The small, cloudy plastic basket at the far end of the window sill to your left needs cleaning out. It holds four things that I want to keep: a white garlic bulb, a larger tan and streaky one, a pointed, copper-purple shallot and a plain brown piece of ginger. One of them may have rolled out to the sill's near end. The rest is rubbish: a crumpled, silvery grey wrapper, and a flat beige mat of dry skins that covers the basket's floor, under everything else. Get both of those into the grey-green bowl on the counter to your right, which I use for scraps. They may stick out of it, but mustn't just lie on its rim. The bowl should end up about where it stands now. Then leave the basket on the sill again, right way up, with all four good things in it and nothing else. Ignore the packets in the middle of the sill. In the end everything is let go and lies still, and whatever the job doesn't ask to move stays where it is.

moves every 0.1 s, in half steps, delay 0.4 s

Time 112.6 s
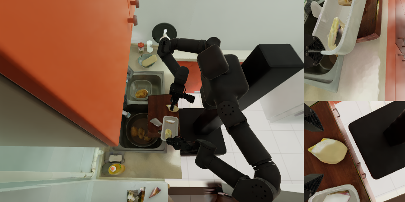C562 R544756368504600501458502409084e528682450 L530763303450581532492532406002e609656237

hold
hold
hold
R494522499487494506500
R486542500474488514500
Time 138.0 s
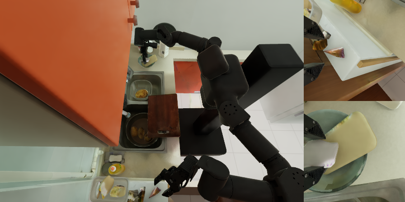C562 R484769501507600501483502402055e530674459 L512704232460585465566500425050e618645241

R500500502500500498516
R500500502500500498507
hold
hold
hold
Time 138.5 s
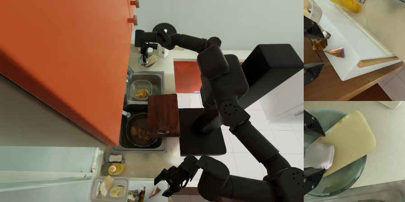C562 R485771502507600502483503402068e530677457 L512704232460585465566500425050e618645241

hold
R502470498
R503442495
R499426496
R494438487495500505500
R492452485
R498458488
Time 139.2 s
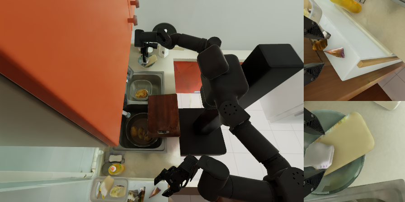C562 R487767502510599504483506402072e531673459 L512704232460585465566500425050e618645241

R499460492
R501466492
R499472494e505470503
R499478496e500474500
R503480508
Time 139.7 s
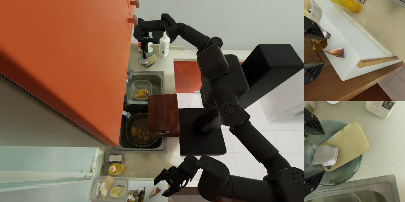C562 R486755501508600502483504402072e535660469 L512704232460585465566500425050e618645241

R502486502
R502488498
R504488497
R502488498
R502492498
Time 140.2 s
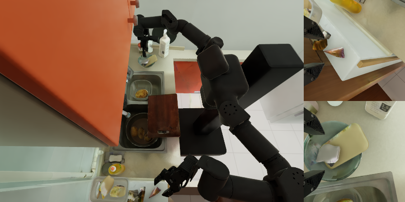C562 R486749500508600502483503402072e536655470 L512704232460585465566500425050e618645241

R502494498
R502496500e497486496
Re497486496
R503496508
hold
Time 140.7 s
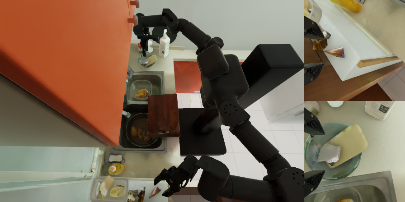C562 R486747500508600502483503402072e536653471 L512704232460585465566500425050e618645241

R499500492
hold
hold
hold
hold
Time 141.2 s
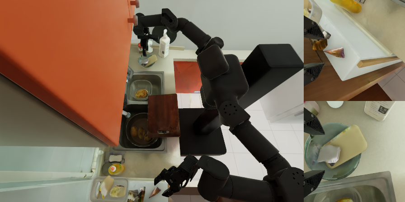C562 R487747500508600502483503402072e536652470 L512704232460585465566500425050e618645241

hold
L495528495500504500500
L490556489500506500500
L490570487
L486564488
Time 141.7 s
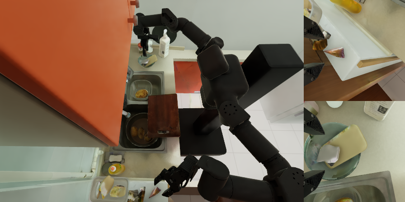C562 R487747500508600502483503402072e536652470 L512704232460585465566500425050e618645241

L489550491
L491538493
L493522495
L497512496
L498504498500500500460
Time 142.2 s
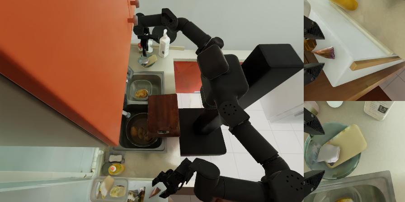C562 R487747500508600502483503402072e536652470 L509718229459585466564500423050e616647240

L498502498500500500460
L498500500500500500460
L498500500500500500475e498490500
L498500500500500500475
L500500500500500500475
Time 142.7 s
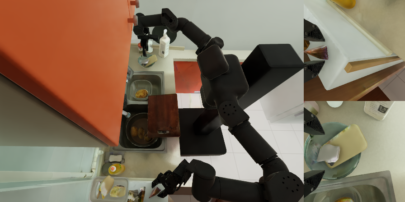C562 R487747499508600502483503402072e536652470 L508721228459585466564500423033e614647239

L507452507
L516406512
L509392507
L505412505
L502452502
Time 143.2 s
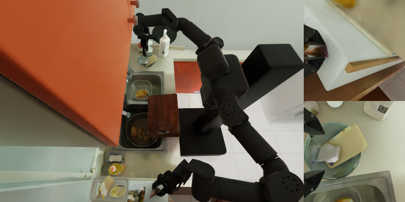C562 R487747499508600502483503402072e536652470 L509719229461586467564500423025e614646240

L497480496e503484504
L499494496e501486504
hold
hold
hold
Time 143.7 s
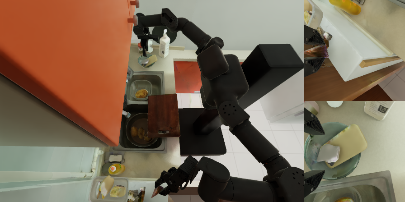C562 R487747499508600502483503402072e536652470 L511703231459585466564500423025e617644241

hold
hold
hold
hold
L470500502500494500490
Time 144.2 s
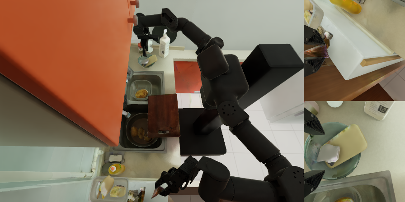C562 R487747499508600502483503402072e536652470 L511702231459585466564500423025e616643241

L440500504500488500490
L429502510502488500490
L428502508500486500490
L428500506500486500490
L429502510500488500490
L428498506500486500490
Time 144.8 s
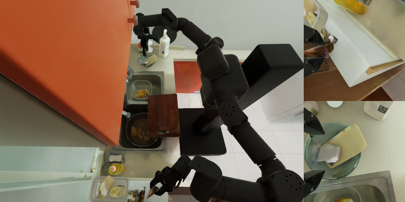C562 R487747499508600502483503402072e536652470 L503702231461585464568500427025e609646239

L426500508500486500479
L426498508500486500500
L426496508500486500500
L500500500500500500500
L500500500500500500500
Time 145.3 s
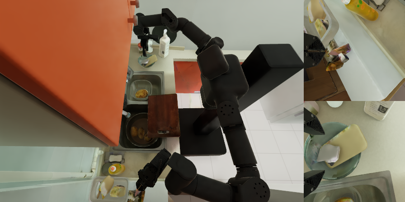C562 R487747499508600502483503402072e536652470 L485702233466585459577500436002e588657237

L494496489496496499500
L485504510
L502498498
hold
hold
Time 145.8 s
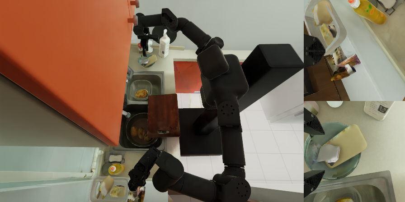C562 R487747499508600502483503402072e536652470 L477702233469585457581499441000e577663238

L510508501511488494514
L519516505523476491511
L519520509527472490519
L517520510525472490513
L519520509527472490519
L519522509527472490514
L512514502515482494509
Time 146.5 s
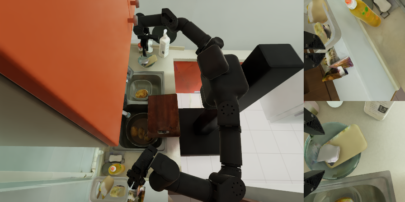C562 R487747499508600502483503402072e536652470 L479705234477590463587501450010e573665239

L509514505513486494514
L513514508515484494511
L513514506515484494508e500488498
L509510505511490494500e500486498
L506506499508490497510
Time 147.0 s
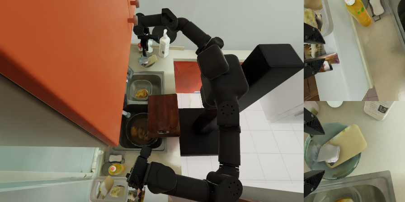C562 R487747499508600502483503402072e536652470 L483709236491597479596503471034e572666240

L505508503512488496510
L508512503514486496507
L508510503511488494500
L506508503505494495500
L502504502
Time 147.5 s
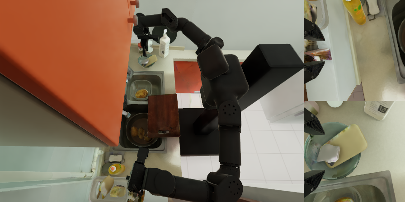C562 R487747499508600502483503402072e536652470 L486711238497599489598501481046e572665240

L501504504
L501504504
L500504502
hold
hold
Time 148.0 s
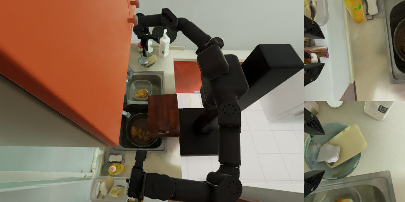C562 R487747499508600502483503402072e536652470 L487712238500600494599499488051e571665240

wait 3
L502522500
L502544498
L501546494
L501536492
L499522492
L499514492
L497506494500500502460
L497502496500500502460
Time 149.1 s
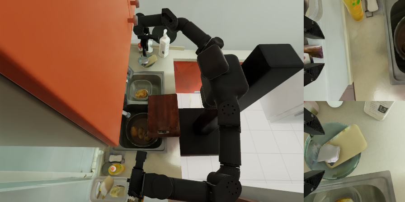C562 R487747499508600502483503402072e536652470 L487720238501600495599499488051e572666240

L498500498498500502460
L498500498498500502474
L498500498500500502474
L498500498500500500474
L490490503
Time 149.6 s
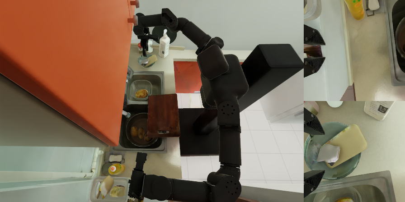C562 R487747499508600502483503402072e536652470 L487722237501600495599499488026e572667240

L481480509
L477458507
L476440499e473482508
L473428496e473476508
L477424495
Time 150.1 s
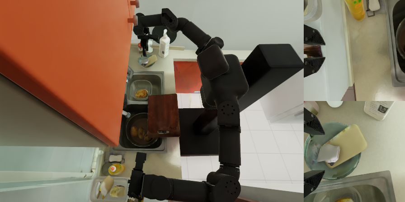C562 R487747499508600502483503402072e536652470 L486722237501600495599498488026e571666240

L486452498
L496480499
hold
hold
hold
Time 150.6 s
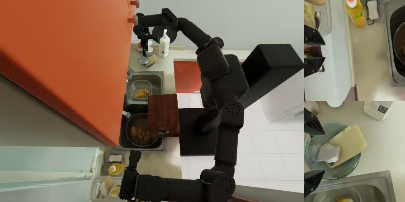C562 R487747499508600502483503402072e536652470 L481708237500600495599499488026e564663243

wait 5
L470498500498504500490
L439498500498508502490
L426500502498508502490
L425500500496506501490
L423498501496508503490
L446516501498506502490e446478546
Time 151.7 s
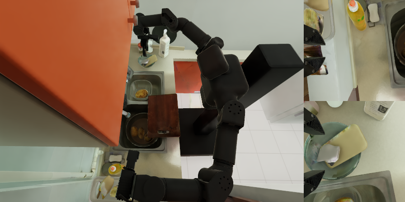C562 R487747499508600502483503402072e536652470 L477707237500600494599499486026e560661245

L470534500e471488526
L491530491
L496520499
L496510501500500502514
L498508500500500500511
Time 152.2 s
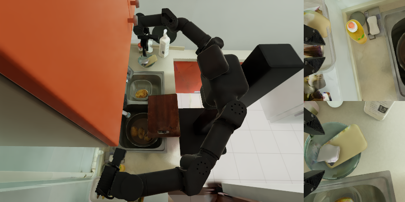C562 R487747499508600502483503402072e536652470 L461709238499600492598499479026e543658256

L498504498500500500509
L498504500
hold
hold
hold
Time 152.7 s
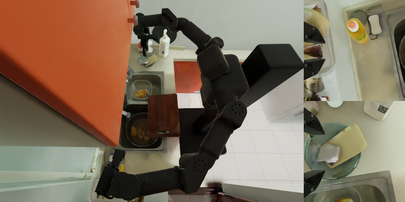C562 R487747499508600502483503402072e536652470 L460712237499600491598499480035e542658258

L501456504496500503500
L500410512494500503500
L496392531481502507500
L494400543467502509500
L499438536475504506500e519464489
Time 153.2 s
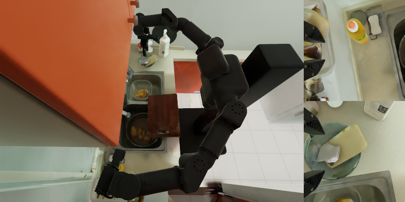C562 R487747499508600502483503402072e536652470 L460711237499600491598499480036e542658257

L502470516486502502500
L504490497
L500496500
hold
hold
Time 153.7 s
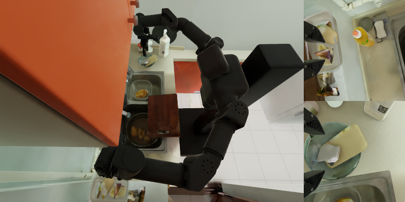C562 R487747499508600502483503402072e536652470 L460692244495596473598499480036e545651255

hold
hold
hold
hold
hold
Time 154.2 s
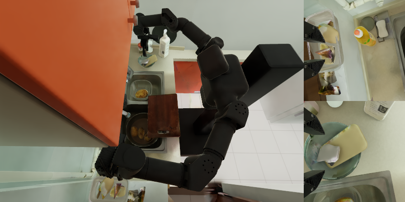C562 R487747499508600502483503402072e536652470 L460692244495596473598499479036e546650255

hold
hold
hold
hold
hold
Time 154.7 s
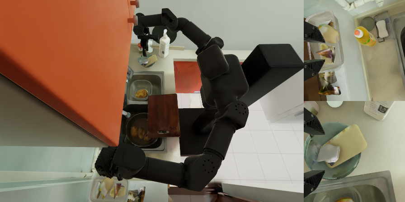C562 R487747499508600502483503402072e536652470 L460691244495596473598499479036e546650255

hold
hold
hold
hold
hold
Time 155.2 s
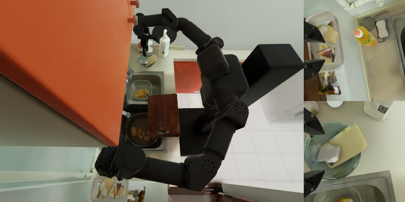C562 R487747499508600502483503402072e536652470 L460691244495596473598499479036e546650255

done
